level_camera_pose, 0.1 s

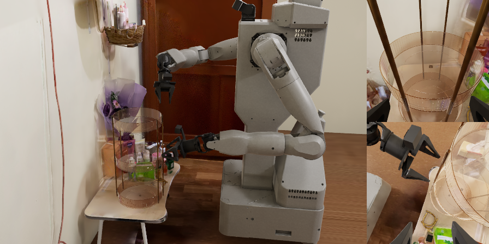R -88 506 1677, 5 80 -60, -98 -7 -18, 44. L -77 697 1523, -93 30 20, 21 -1 98, 89. Camera 1233, 0 34 94, 100 0 0
R478626669505580440402493482044 L481674631407530520521499598089

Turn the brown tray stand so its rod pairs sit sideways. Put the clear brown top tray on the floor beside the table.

R472624658517590460411497454045
